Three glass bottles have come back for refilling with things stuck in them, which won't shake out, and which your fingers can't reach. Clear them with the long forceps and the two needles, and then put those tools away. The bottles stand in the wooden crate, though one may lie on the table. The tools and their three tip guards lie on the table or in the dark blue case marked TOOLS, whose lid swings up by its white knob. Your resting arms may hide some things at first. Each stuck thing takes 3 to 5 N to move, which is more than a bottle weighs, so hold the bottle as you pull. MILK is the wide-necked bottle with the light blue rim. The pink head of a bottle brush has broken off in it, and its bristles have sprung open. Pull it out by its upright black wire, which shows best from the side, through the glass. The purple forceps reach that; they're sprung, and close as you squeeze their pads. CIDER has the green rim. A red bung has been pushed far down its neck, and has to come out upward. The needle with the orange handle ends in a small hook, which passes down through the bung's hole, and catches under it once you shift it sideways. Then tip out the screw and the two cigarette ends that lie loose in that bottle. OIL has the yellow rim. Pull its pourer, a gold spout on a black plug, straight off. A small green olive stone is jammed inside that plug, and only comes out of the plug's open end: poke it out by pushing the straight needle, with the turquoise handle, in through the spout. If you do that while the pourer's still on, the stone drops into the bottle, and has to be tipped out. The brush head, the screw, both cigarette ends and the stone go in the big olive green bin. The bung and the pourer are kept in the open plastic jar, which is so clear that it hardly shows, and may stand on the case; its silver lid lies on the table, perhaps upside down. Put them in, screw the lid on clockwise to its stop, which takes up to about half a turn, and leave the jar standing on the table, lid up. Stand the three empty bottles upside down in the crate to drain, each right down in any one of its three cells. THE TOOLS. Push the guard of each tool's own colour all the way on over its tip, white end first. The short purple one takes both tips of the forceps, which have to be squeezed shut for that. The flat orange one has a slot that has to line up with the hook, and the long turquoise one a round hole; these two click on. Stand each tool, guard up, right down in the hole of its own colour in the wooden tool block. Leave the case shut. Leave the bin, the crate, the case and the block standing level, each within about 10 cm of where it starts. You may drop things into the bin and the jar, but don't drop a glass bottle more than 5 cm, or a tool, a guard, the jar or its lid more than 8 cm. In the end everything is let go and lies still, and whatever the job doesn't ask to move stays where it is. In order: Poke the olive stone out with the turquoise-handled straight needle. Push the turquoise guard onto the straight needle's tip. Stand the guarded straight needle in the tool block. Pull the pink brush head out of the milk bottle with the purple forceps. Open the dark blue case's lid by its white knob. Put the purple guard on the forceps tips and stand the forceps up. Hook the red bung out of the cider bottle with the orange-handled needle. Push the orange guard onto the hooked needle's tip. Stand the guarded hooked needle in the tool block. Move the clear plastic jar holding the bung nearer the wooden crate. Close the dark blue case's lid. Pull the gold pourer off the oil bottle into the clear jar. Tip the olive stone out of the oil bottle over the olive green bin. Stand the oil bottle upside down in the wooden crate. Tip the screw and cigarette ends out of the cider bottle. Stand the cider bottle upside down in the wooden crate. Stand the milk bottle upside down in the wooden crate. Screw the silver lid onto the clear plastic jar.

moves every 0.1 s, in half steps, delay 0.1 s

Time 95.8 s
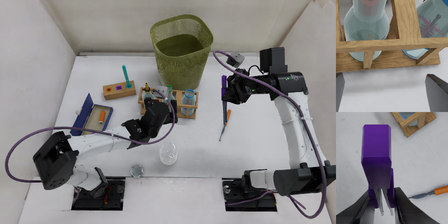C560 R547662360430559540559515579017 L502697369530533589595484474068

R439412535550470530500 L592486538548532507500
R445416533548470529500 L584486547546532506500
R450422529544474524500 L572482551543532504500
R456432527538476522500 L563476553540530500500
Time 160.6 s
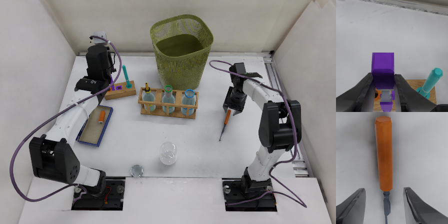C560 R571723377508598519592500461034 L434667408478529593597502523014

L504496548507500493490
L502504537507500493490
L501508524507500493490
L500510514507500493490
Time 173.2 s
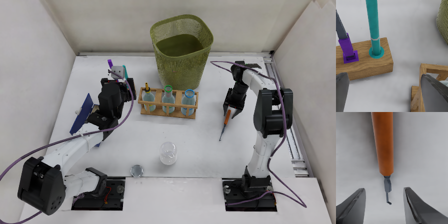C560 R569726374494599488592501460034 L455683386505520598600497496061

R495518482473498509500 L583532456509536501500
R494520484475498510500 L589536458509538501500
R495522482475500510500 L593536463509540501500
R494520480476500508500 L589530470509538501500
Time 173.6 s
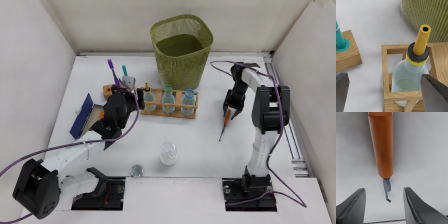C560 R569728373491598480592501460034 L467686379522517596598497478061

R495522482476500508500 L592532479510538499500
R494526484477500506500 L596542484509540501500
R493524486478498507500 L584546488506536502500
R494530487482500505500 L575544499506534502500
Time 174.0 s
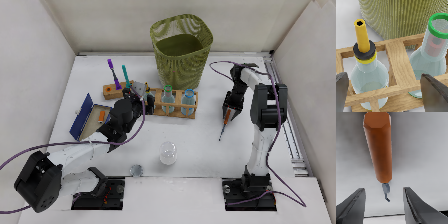C560 R569731372489596475592500460034 L480689377539513591592498461061

R494530487485500505500 L564534508507530500500
R496530488488500504500 L560532515507528500500
R497530491489500502500 L549526513507524500500
R498530489489500502500 L540514516508520498500
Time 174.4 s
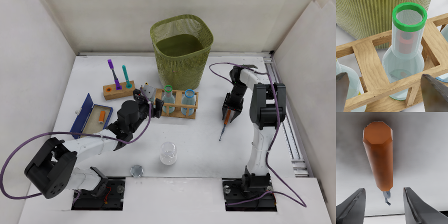C560 R569733372488596473592500460034 L489695378550513585586499449061

R498528489489500502500 L532500516511516498500
R497526486489500502500 L527498520509514497500
R497526486489500502500 L522496521509512497500
R498526484489500502500 L521496523508510498500
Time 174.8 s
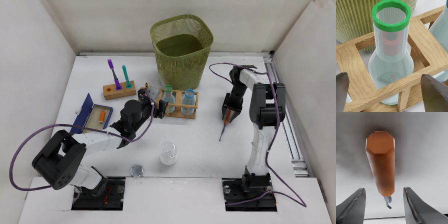C560 R569733373488596474592501460034 L492696380555512583584499445061

R498526484489500502500 L519498522508510498500
R498526484487500501500 L519502522508510498500
R498524484487500501500 L515502517506508499500
R498524484487500501500 L511500512506506499500
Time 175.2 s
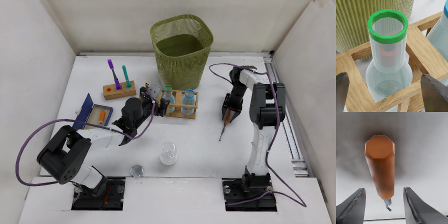C560 R569734373488596474592501460034 L494697382557511581582500442061

R497522486489500502500 L509496508506504499500
R497522486489500502500 L507496507506504499500
R497518486489500502500 L506498506
R498512489492500502500 L506498506
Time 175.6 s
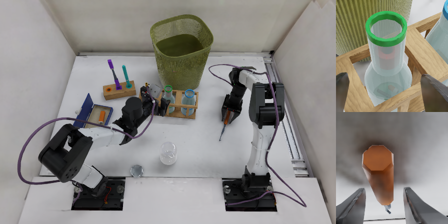C560 R568736371487595470592500460034 L494697382559510581581500441061

R499504494 L505500508
R499504494 L503500507
R501504496
R501504498
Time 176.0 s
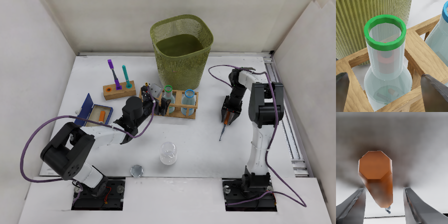C560 R568736371487594469592500460034 L495697383559509580580501441061

R500504500
R500504500
R500504500
R502504501501500498466
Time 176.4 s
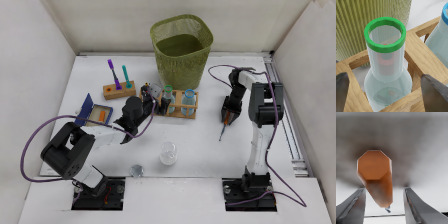C560 R568736370486594468592500460034 L495696383559508580580501440061

R501504503501500498466
R501504503503500499477
R501504506503500499486
R501504506503500499486
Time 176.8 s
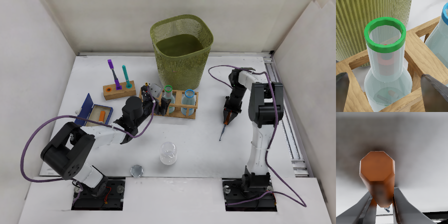C560 R568736370486594468592499460014 L495696383559508580580501440061

R499504504503500499486
R499504504
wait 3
R500498500 L501502498
R501494498500500500490 L502502497
R499484497 L503502495
R501474496498500499490 L504502493
R498458499 L504502493
R500442500500498500490 L503504495
R483420504511490505490 L503504495500502500500
R470402506522484510490 L504504493
R453382506536474514490 L504504493
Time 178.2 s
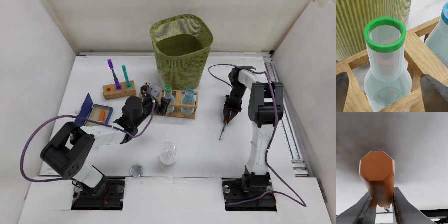C560 R568734371486594469592500461014 L495696383559508580580501440061

R438362507550466518490 L504504493
R423352505560458522490 L504506493
R416356505565456525490 L504506493
R411362504568452527490 L507506493
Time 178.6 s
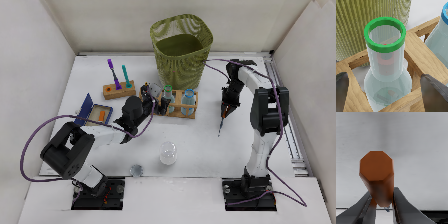C560 R558715372482598493597516483014 L495696383559508580580501440061

R409366505570452529490 L507508493
R406364506573450531490 L509510494
R404360504575450532490 L508510495
R403358502576448530490 L507510497
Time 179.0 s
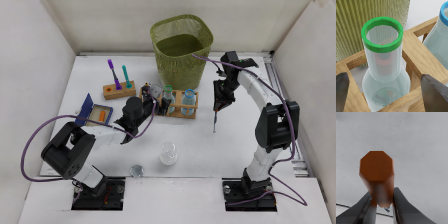C560 R547702372472595514596527508014 L495697383560508580580501440061

R402356501576448530490 L507508497
R401358498576448530490 L506508502
R400360497577448531490 L507508504
R401358498577448531490 L506508509
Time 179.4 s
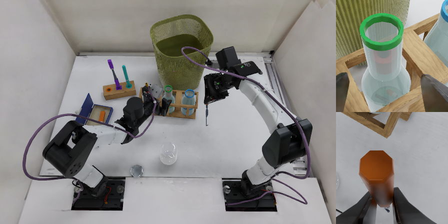C560 R534686371456583533587530540014 L496699384560509580580501440061

R402354501579448532490 L506504513
R403352502581448533490 L509500520502498497500
R407352499581448533490 L512498525
R414356497577452531490 L521498530
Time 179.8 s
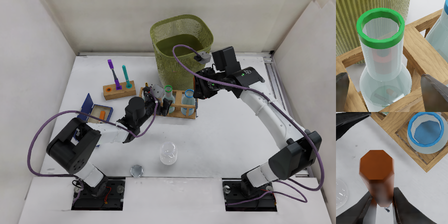C560 R521673371439566543572523566014 L497701385560510580580501440061

R418356494577454531490 L525496535
R428366494570460529490 L521494530
R437376490564464527490 L516492523
R459394490550474523490 L510494511
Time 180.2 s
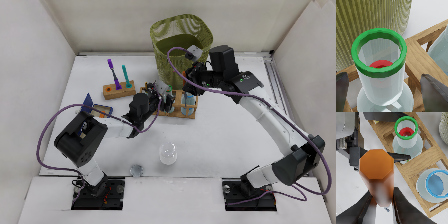C560 R511663371426549546557509582015 L500701390560510580580501440061

R474410488537482520490 L506496506
R487424484528488516490 L502496504
R490430482522490514490 L501496503
R493432481520490513490 L501496503
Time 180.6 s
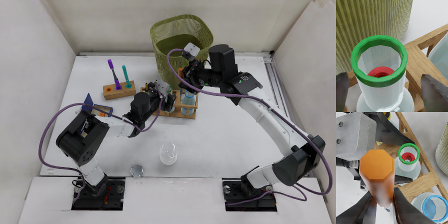C560 R509660372423544546553504585015 L501701390560509580580501440061

R493434481520492513490 L502496501
R495438482518492512490
R494452487515496510490
R496474495507498504490
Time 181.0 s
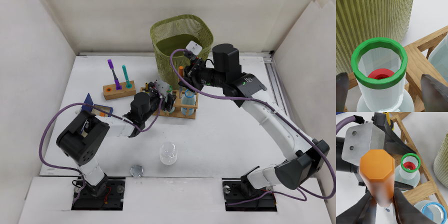C560 R509653369419536546549500587015 L501700391560508580580501440061

R497496505
R497508508
R499508509
R500508507
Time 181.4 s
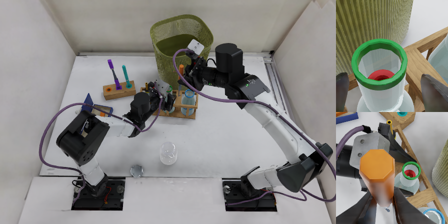C560 R508651369418534546549499587015 L501700391560508580580501440061

R501510506
R502510504
R503508502
R503504499
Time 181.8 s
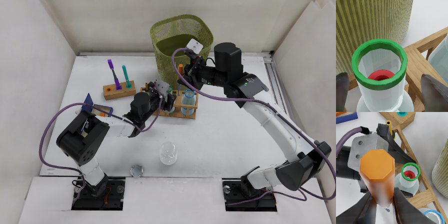C560 R508652370418535546549499587015 L501700391560508580580500440061

R503504499
R504502501
hold
hold
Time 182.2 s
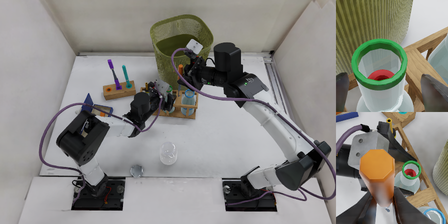C560 R508652370418536546549500587015 L501700391560508580580500440061

hold
hold
L500500500500500500460
L500500500500500500460
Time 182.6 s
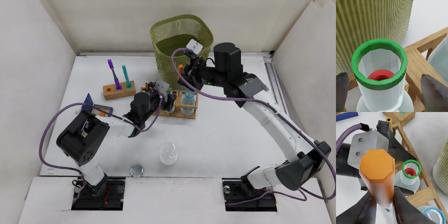C560 R508652370419536546549500587015 L501700391560508580580500440051

L500500500500500500469
L500500500500500500486
L500500500500500500486
L500500500500500500486
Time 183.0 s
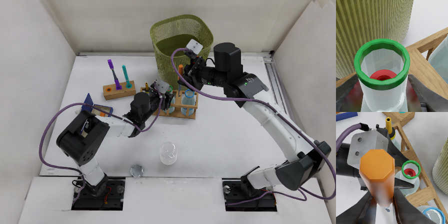C560 R508652370419536546549500587015 L501700391560508580580500440034

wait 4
R496500507
R492500516
R483498534
R473500552
R466504564
R461510570
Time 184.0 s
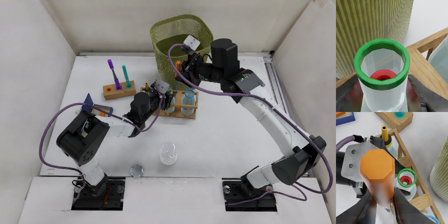C560 R504652377419536546549500587015 L501700391560508580580500440034

R465512565
R469510559
R479504539
R484504532507500504490
